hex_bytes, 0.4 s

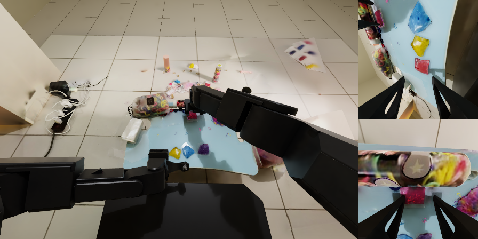R 84 628 414, 0 100 4, 100 -1 8, 61. L -71 584 168, -2 81 58, 1 58 -81, 59. Base. Camera 646, 1 86 52, 100 -1 0

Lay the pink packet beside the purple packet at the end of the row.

7E382777E7F97CF8483DD8008008008008008006588008007FD
